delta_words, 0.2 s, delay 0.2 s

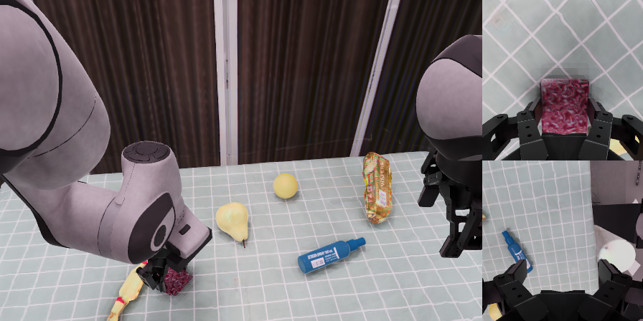R 275 424 356, -2 100 -1, -3 -1 -100, 85. L -142 690 452, -1 100 1, -58 1 -81, 53. Camera 718, 0 65 76, 100 0 0

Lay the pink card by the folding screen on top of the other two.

L down 2 away 4 tipaway 0
